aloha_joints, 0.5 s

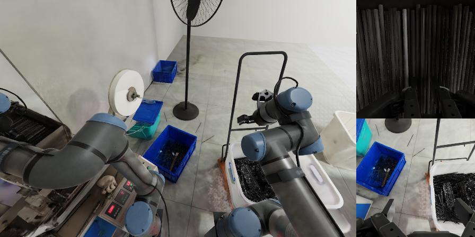R joints -72 -54 -112 -76 82 16, 376 -281 1113, 48 0 -88, -1 -100 -1, 88. L joints -11 -105 -64 -102 90 98, 239 780 1087, 0 -1 -100, -34 -94 0, 22. Camera -118 43 1648, 69 4 -72, 5 -100 -1
[-0.190, -1.831, -1.109, -1.773, 1.568, 1.718, 0.26, -1.262, -0.944, -1.962, -1.326, 1.431, 0.272, 1.00]

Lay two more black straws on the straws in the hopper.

[-0.185, -1.880, -0.782, -2.050, 1.568, 1.720, 0.25, -1.262, -0.944, -1.962, -1.326, 1.431, 0.272, 1.00]
